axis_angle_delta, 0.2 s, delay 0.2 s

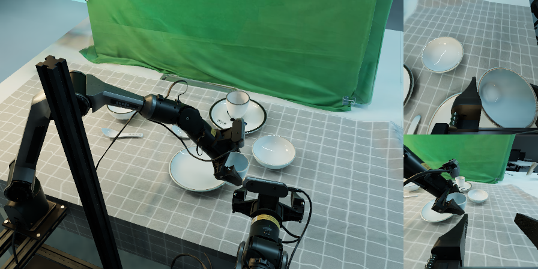R 172 -268 139, 93 15 -33, 17 -99 3, 99. L 261 -170 83, 16 -62 -77, -97 -24 0, 69. Camera -417 -340 838, 69 28 -67, 37 -93 0

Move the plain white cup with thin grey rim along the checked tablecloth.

left position: -0.1 0.1 0.6; rotation: -0.26 0.95 0.15 0.4; gripper: 5.0
